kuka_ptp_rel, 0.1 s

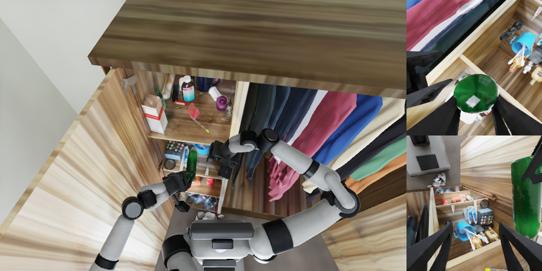R joints -90 66 -53 -126 28 -27 -78, 274 5 58, -6 45 -89, 18 89 43, 61. L joints -151 110 -116 -136 -21 -42 -24, 229 107 51, 63 -61 -48, 17 71 -68, 36. Camera -107 44 860, 54 1 -84, -1 -100 -2

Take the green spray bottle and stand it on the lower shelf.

R: PTP_REL {A1 -0.04, A2 -0.66, A3 0.30, A4 0.36, A5 1.13, A6 0.27, A7 -0.28}
R: GRIP(61.9)
L: PTP_REL {A1 -0.08, A2 0.44, A3 -0.76, A4 0.16, A5 -0.41, A6 -0.71, A7 1.71}
L: GRIP(25.5)
